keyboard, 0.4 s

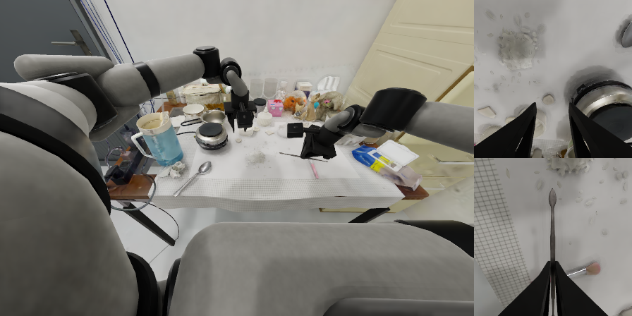R 230 338 338, -20 96 21, 19 -17 97, 5. L 10 300 439, 0 100 0, -99 0 -14, 39. Base. Camera 413, 0 72 69, 100 0 0

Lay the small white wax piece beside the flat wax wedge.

R> x5 L> a5 f8 w14 q1
